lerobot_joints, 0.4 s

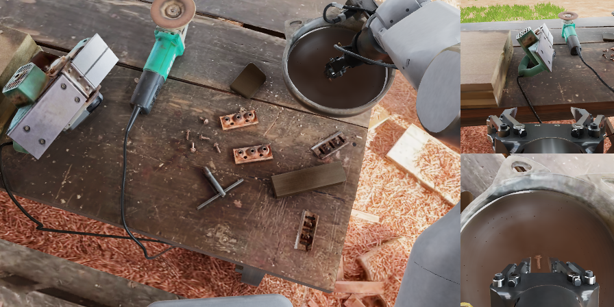R joints -120 -73 29 66 130 -23 -34, 664 -300 29, 29 17 -94, 49 -87 0, 27. L joints 136 -50 -110 -123 -55 31 49, 300 442 145, 75 -31 -59, -40 -92 -1, 88. Camera 112 -33 861, 40 -2 -92, -6 -100 0
{"right_j1.pos": -119.9, "right_j2.pos": -72.8, "right_j3.pos": 29.2, "right_j4.pos": 66.0, "right_j5.pos": 129.7, "right_j6.pos": -22.8, "right_j7.pos": -33.7, "right_grip.pos": 31, "left_j1.pos": 135.9, "left_j2.pos": -49.8, "left_j3.pos": -110.0, "left_j4.pos": -123.0, "left_j5.pos": -54.6, "left_j6.pos": 31.3, "left_j7.pos": 48.6, "left_grip.pos": 100}

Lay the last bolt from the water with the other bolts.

{"right_j1.pos": -121.0, "right_j2.pos": -73.0, "right_j3.pos": 29.6, "right_j4.pos": 65.3, "right_j5.pos": 129.8, "right_j6.pos": -22.5, "right_j7.pos": -33.5, "right_grip.pos": 33, "left_j1.pos": 135.9, "left_j2.pos": -49.8, "left_j3.pos": -110.0, "left_j4.pos": -123.0, "left_j5.pos": -54.6, "left_j6.pos": 31.3, "left_j7.pos": 48.6, "left_grip.pos": 100}
